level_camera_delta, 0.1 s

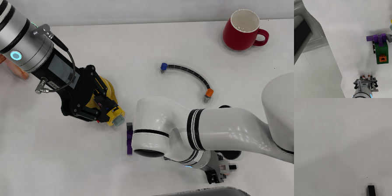R 170 756 179, 50 87 3, 6 0 -100, 37. L -72 489 212, 58 78 -24, 23 13 96, 22. Camera 775, 0 90 43, 100 0 0

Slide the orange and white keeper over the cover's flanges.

R500500500500500500482 L500500500500500500499
